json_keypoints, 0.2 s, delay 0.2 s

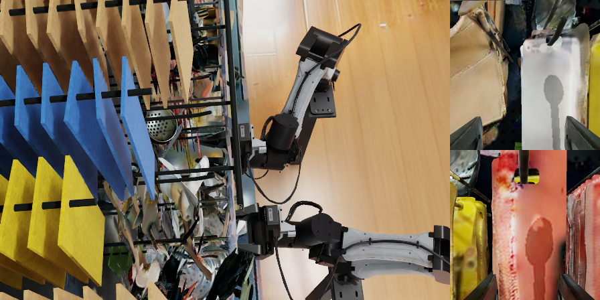R 350 65 787, 93 0 37, 0 -100 1, 43. L 307 243 784, 93 -1 37, -1 -100 0, 61. Camera 327 534 1895, -2 -39 -92, -100 6 0
{"right": {"points": [238.6, 64.7, 742.6, 349.9, 96.6, 787.0, 349.9, 33.7, 787.8]}, "left": {"points": [195.8, 244.7, 740.2, 307.0, 202.7, 784.0, 307.9, 284.1, 784.1]}}

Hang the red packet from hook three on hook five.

{"right": {"points": [204.9, 63.7, 754.0, 316.2, 74.3, 798.7, 316.2, 54.3, 798.9]}, "left": {"points": [195.8, 244.7, 740.2, 307.0, 202.6, 784.0, 307.9, 284.2, 784.1]}}
